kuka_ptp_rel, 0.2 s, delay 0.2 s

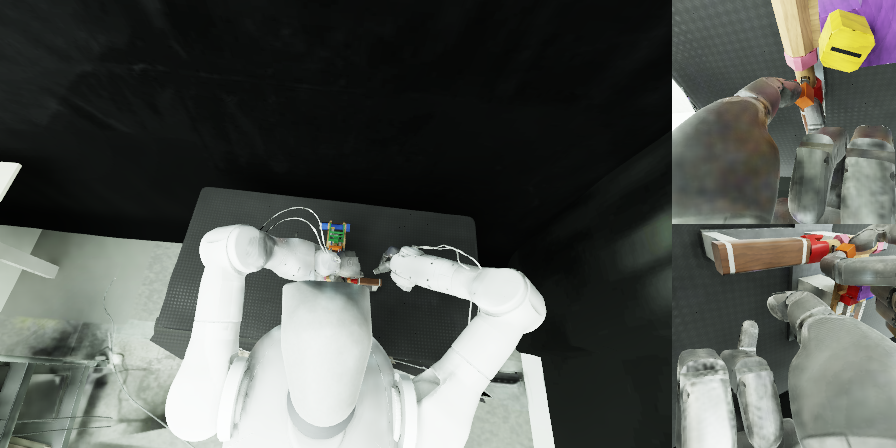R joints 124 -32 -65 103 -22 -13 -27, 417 -153 135, -26 41 -88, -74 50 45, 20, tips -41 -82 195, -38 -108 194, -21 -77 97, -3 -80 91, 17 -87 79. L joints 112 -4 -55 91 -87 -19 -5, 373 -50 117, -1 0 -100, 56 -83 -1, 9, tips -40 91 189, -39 107 190, -20 80 100, 0 82 92, 19 85 84. Camera 52 -12 1242, 43 2 -90, 10 -99 2

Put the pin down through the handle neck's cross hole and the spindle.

R: GRIP(19.6)
L: PTP_REL {A1 -0.41, A2 0.14, A3 -0.09, A4 -0.44, A5 -0.06, A6 -0.15, A7 0.02}
L: GRIP(0.0)
